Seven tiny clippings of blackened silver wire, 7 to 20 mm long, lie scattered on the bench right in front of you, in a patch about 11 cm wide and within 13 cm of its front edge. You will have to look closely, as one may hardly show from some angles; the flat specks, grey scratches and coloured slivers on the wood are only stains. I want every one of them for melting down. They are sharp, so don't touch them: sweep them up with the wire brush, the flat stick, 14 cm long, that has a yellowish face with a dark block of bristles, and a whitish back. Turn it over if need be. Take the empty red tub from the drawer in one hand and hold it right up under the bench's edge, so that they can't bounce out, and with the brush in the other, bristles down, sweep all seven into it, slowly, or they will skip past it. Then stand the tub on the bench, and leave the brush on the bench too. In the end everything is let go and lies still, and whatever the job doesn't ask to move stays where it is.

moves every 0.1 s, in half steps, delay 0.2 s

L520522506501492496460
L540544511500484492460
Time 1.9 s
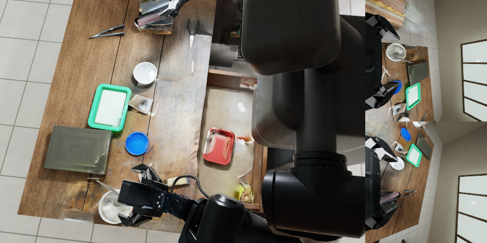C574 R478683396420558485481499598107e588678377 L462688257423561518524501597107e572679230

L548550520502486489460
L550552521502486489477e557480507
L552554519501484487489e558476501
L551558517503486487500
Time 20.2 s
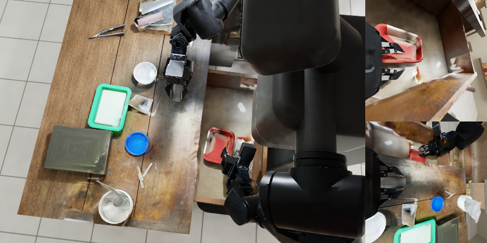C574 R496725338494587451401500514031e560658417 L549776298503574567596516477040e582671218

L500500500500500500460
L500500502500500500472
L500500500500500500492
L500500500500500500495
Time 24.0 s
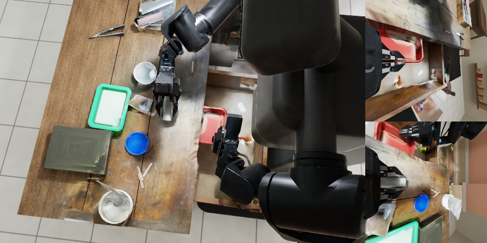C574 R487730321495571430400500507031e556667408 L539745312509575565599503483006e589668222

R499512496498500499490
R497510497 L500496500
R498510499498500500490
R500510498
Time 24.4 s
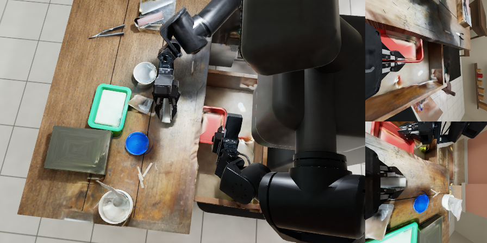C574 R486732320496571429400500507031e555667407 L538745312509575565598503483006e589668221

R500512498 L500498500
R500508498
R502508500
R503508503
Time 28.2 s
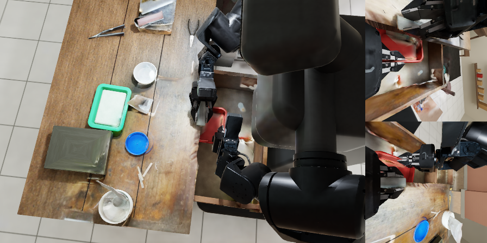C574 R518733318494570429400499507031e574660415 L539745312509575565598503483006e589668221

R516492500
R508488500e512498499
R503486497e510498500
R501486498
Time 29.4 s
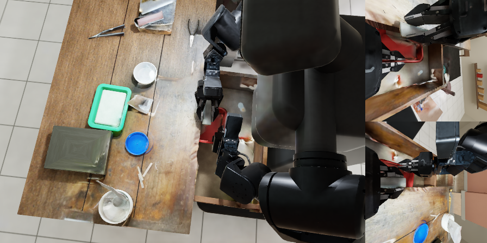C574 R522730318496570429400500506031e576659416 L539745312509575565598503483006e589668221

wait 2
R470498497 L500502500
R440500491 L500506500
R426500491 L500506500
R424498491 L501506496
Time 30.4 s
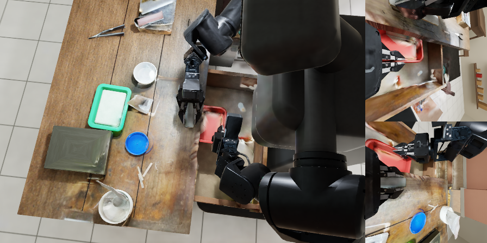C574 R503730315496570429400501506031e566666409 L538745313508575566598504483006e588668221

R428500490 L501506487
R447506492 L499506486
R459514491 L499504486
R480516494 L499502488
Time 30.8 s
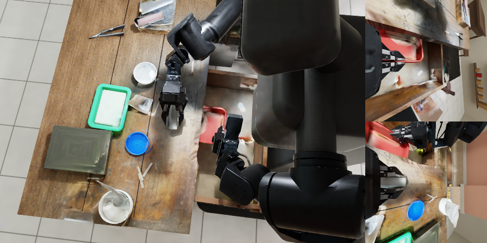C574 R490731314495570429400500507031e558670404 L538745312509575566598504483006e588668220

R493514497 L500498492
R508510498 L501500494
R516506498 L499500494
R528504498 L499502494
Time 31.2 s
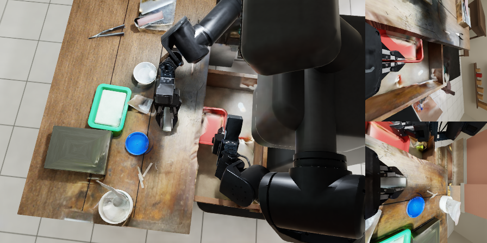C574 R487733313495570429400500507031e556671402 L539745311509575566598503483006e588668220

R538504497 L497502495
R541504499e531500503 L497502495
R541504499e531500503 L499502494
R541506499 L497502495
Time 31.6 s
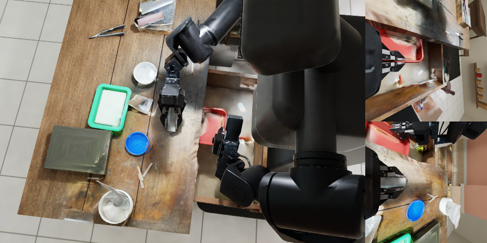C574 R493733313495570429400499507031e559670403 L539744311509575566598503483006e589668220

R539506499 L497502497
R539506499
R541506499
R543506498
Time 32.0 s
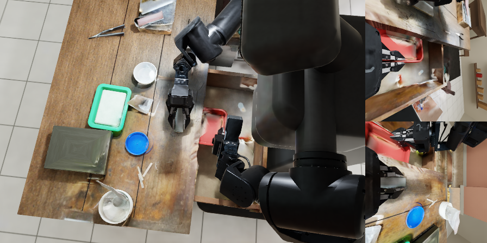C574 R499733312494570428400499507031e564670405 L539745311509575565598503483006e589668220

R543506498
R543506498
R543506498
R543506500
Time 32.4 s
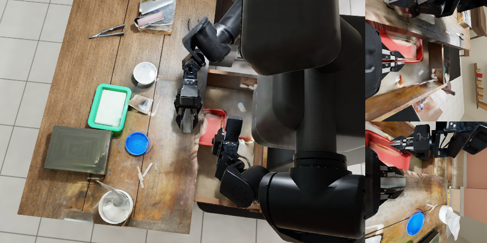C574 R506733312494570429400499507031e568668406 L538745311509575565598503483006e589668220

R543506500
R541506499
R543506498
R541506499
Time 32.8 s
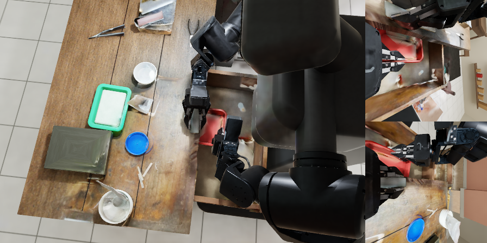C574 R513733311494570429400499507031e572667408 L538745311509575565598503483006e589668220

R537506500
R531506499
R521498501
R513494501
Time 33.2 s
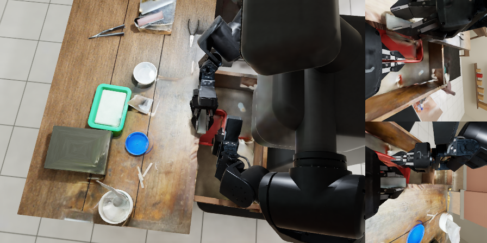C574 R518733311494570428400499507031e575665409 L538745311509575565598503483006e589668220

R506492501
R506490499
R504490499
R504490499
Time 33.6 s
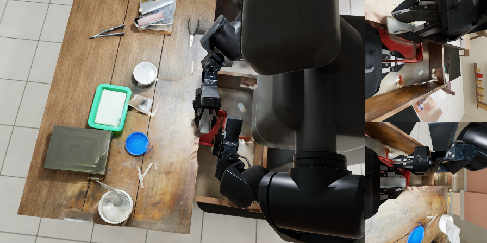C574 R520731311495570429400500507031e576665410 L538745311509575565598503483006e589668220

R502492501
R502496501
hold
hold
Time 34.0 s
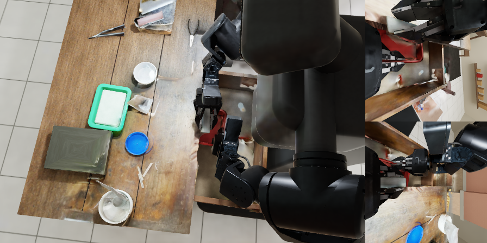C574 R520730311495570429400500507031e575665410 L538745311509575565598503483006e588668220

hold
R472500494 L500502500
R442500489 L500506500
R442498489 L502506500
R440498489 L500502492
R434500489 L499500486
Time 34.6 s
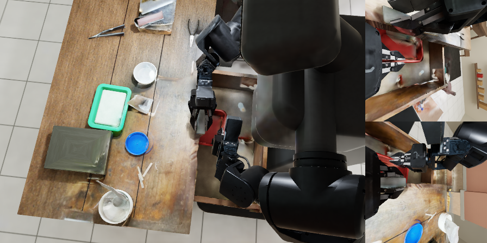C574 R513730309496570429400500506031e572667407 L538746310509575565598504483006e588668219

R442498489 L499500486
R440498489 L499498486
R433500487 L498498482
R444500488 L496498484
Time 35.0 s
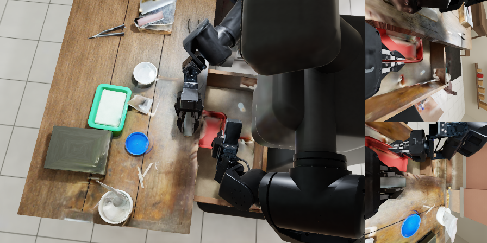C574 R503730308496570429400501506031e565671403 L538746308509575565598503483006e588667218

R459506491 L498498484
R470516493 L498498482
R480516494 L498496484
R491514496 L499492494
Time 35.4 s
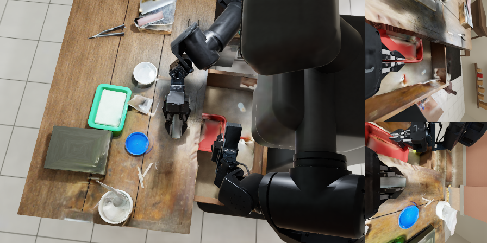C574 R494732306495570429400500507031e559673399 L538746304509575565598503483006e588666216

R507508496 L502492501
R516506498
R528506498
R534504498
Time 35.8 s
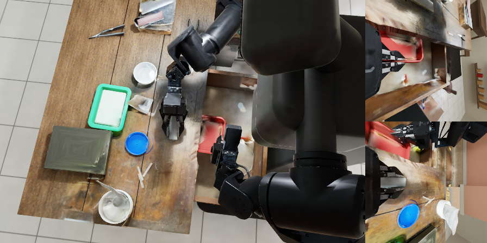C574 R493733305495570429400500507031e559673399 L537745303509575565598504483006e588665215

R538504497
R536504498
R536504498
R536504498
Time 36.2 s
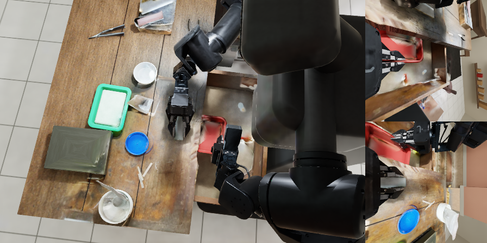C574 R499733305495570429400500507031e562673400 L537745303509575565598503483006e588665215

R536506498
R536506498
R537506500
R539506499e529498501
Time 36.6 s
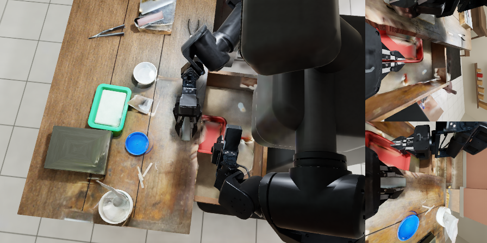C574 R505733305495570429400499507031e566672401 L538745303509575565598503483006e588665215

R539506499e529498501
R541506499
R537506500
R537506500
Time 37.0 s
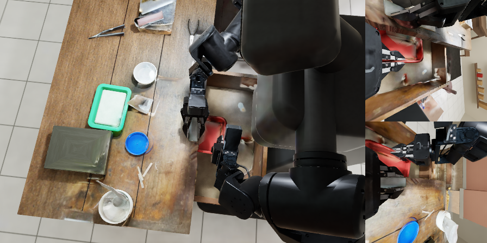C574 R511733304495570428400499507031e571671402 L538745303509575565598503483006e588665215

R539506499
R539506499
R529490499
R520474499
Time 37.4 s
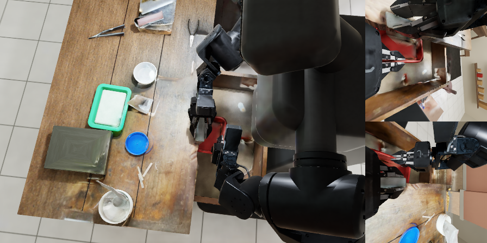C574 R517733304495570429400499507031e574670404 L538745303509575565598503483006e588665215

R495474524504500499490
R475484551510502500490
R466492557513504501490
R466490555513504501490
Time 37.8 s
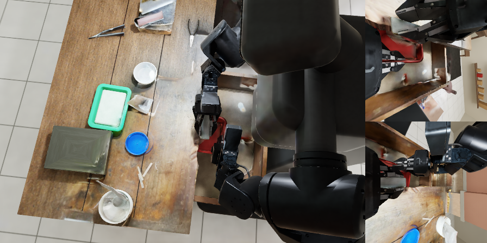C574 R518729309496573431400501507031e575668406 L538745303509575565598503483006e588665215

R465490560514502499490
R465490553512502499490
R464488556513504501490
R466490557513504501490
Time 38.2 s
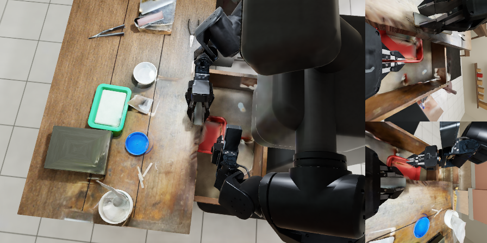C574 R512728320495579438400501509031e572665411 L538745303509575565598503483006e588665215

R465490553513504501490
R479494532506502501490
R483494523504500501490
R484496526506500501490
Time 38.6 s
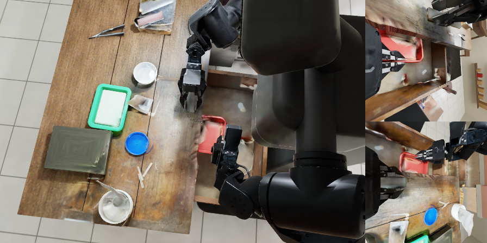C574 R507726329494583444401501512031e570662414 L538745303509575565598503483006e588665215

R480496529508502500490e497498503
R483496524506502501490e498500500
R489496513
R493498512502502500490
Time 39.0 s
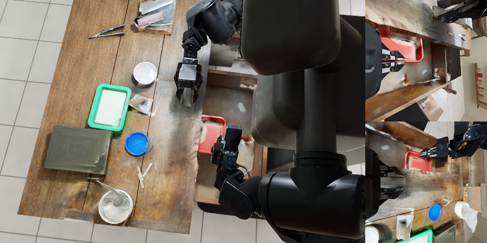C574 R504726334494585448401501512031e569661415 L538745303509575565598503483006e588665215

R494498512
R494498510502500501490
R492498510
R492498510504500499490
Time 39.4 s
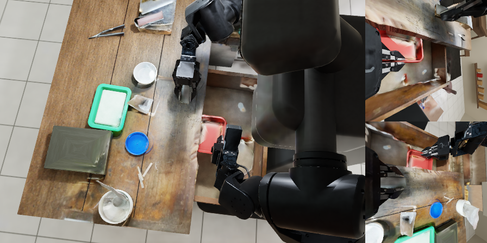C574 R503725336494586449401501513031e568661416 L538745303509575565598503483006e588665215

R492498510
R495498505
hold
hold
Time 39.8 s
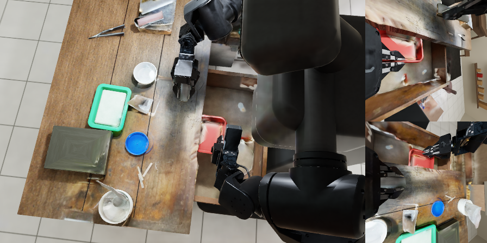C574 R502725338494587450401501513031e568661415 L538745303509575565598503483006e588665215

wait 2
R493508471488506503490 L500504500
R489514443479512505490 L500508500
R493520434474514504490 L502506518
R495518442478512503490 L505504532
R496516458484508502490 L509500537
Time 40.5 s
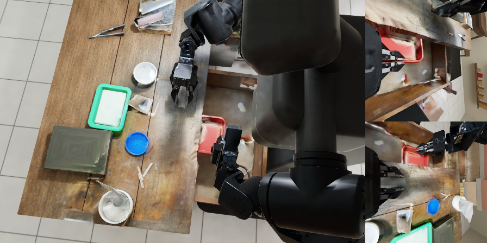C574 R500726329488580441402499519031e570664412 L537745304508576565599504483006e588666216

R496512464486506501490 L512502532
R496514472488508503490 L511502530
R497512476490506502490 L511500530
R499510480494504499490 L510500524
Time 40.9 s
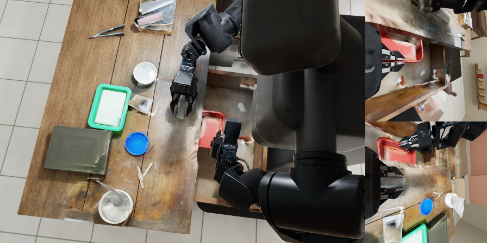C574 R499729321483572433403499525031e574668406 L538745310508575565599504484006e588668220

R498508484494504499490 L508502519
R500510490 L509502512
R501514498 L508500506
R500512498 L507498504
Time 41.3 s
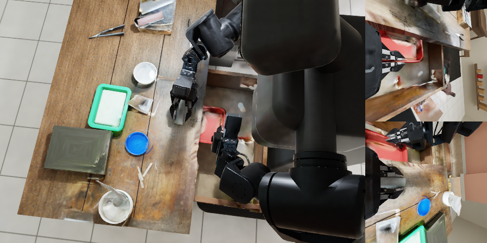C574 R498731318481570431404500526031e575669404 L538745313508575565599504484006e588669221

R500510498 L507496504
R501512496 L507496504
R500510498 L507498504
R500506498 L507498504
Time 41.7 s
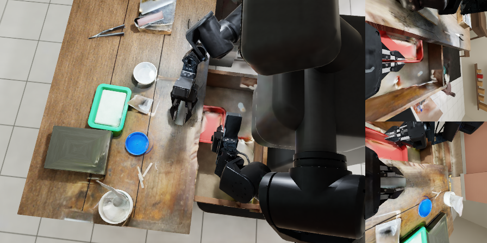C574 R498733318481570431404501527031e575670403 L538745313508575565599504484006e588669222

R500504498 L505498505
L505498505
L505498505
R502504500 L503500503
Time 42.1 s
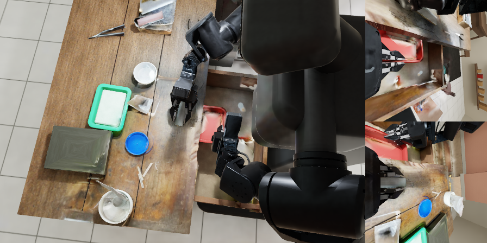C574 R498733318481569431404500526031e575670403 L538745313508575565599503483006e589669222

hold
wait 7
R502496500
R501492498
R501490498
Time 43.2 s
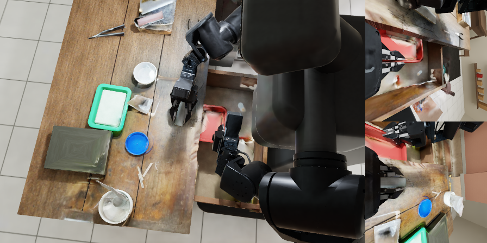C574 R498733318481570431404500527031e575670403 L539745314509575565598503483006e589669222

R500494498
R500502498
R500506498
R500508498
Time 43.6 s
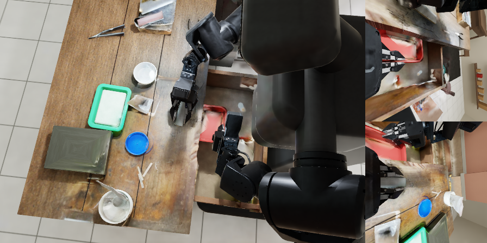C574 R498733318481570431404501527031e575670403 L539745314509575565598503483006e589669222

R500508500
R500506502
R502506501
R502506501
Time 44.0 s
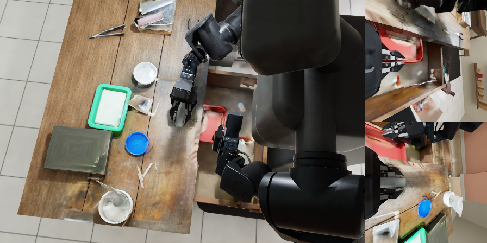C574 R498733317481569430404500526031e575670403 L539745314509575565598503483006e589669222

R502506501
R502506501
R502506501
R502506501
R503506503
R503506503
R502506501
R502506501
R503506503
R503506503
R512506506
R519504510
R529504512
R536504512
R539504509
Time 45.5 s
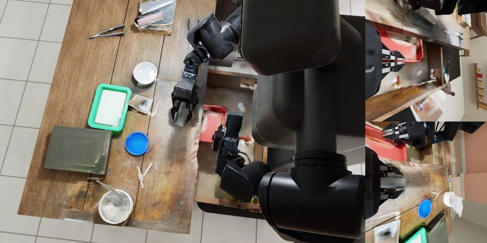C574 R500733318480569431404499527031e577669404 L539745314509575565598503483006e589669222

R539504509
R539504509
R537504510
R537504510
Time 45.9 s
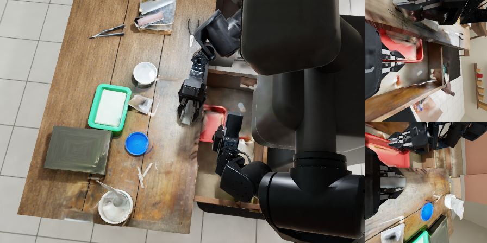C574 R506733320480569431404499527031e581666407 L539745314509575565598503483006e589669222

R539504509
R539504509
R539504509
R539504509
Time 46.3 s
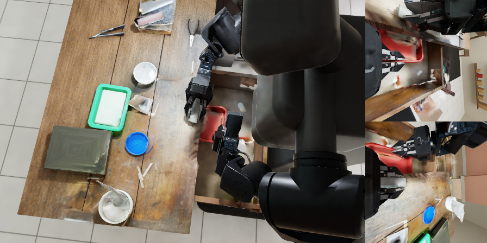C574 R512733321480569431404499527031e585663409 L539745314509575565598503483006e589669222

R539504509
R537504510
R533504509
R526504506 Le494500491
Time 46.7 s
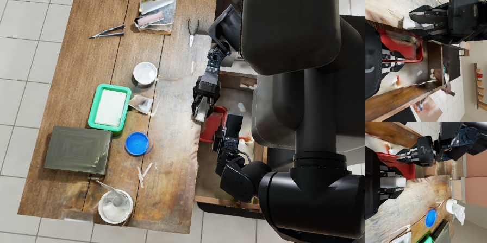C574 R518733323480569431404499527031e588660411 L539745314509575565598503483006e588669222

R519498504 Le494500491
R513492503
R507490503
R502486500
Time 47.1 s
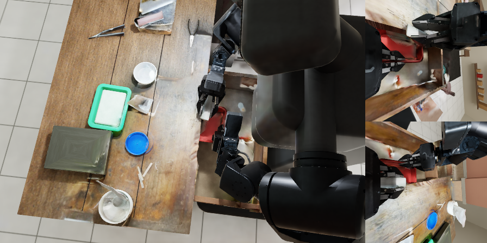C574 R522733324481570431404501527031e589658413 L539745313509575565599503483006e588669221

R502486500
R500486500
R500486500
R498490500
